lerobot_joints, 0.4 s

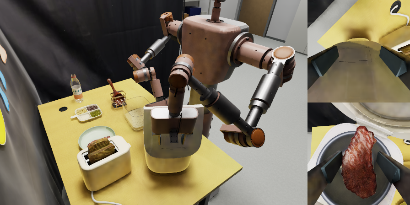R joints 161 -108 -143 -58 61 83 -22, 419 186 201, 4 52 -85, 100 -8 0, 63. L joints -148 -74 123 -91 -63 127 -110, 512 320 317, -11 -17 -98, 85 -53 0, 78. Camera 857 722 847, -46 -69 -56, -83 55 0
{"right_j1.pos": 161.0, "right_j2.pos": -108.2, "right_j3.pos": -143.3, "right_j4.pos": -57.7, "right_j5.pos": 61.2, "right_j6.pos": 83.3, "right_j7.pos": -22.2, "right_grip.pos": 81, "left_j1.pos": -147.7, "left_j2.pos": -74.4, "left_j3.pos": 123.1, "left_j4.pos": -90.9, "left_j5.pos": -63.5, "left_j6.pos": 126.6, "left_j7.pos": -109.9, "left_grip.pos": 100}

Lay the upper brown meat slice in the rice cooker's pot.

{"right_j1.pos": 157.2, "right_j2.pos": -108.0, "right_j3.pos": -146.6, "right_j4.pos": -58.3, "right_j5.pos": 59.3, "right_j6.pos": 80.9, "right_j7.pos": -21.7, "right_grip.pos": 72, "left_j1.pos": -147.7, "left_j2.pos": -74.4, "left_j3.pos": 123.1, "left_j4.pos": -90.9, "left_j5.pos": -63.5, "left_j6.pos": 126.6, "left_j7.pos": -109.9, "left_grip.pos": 100}
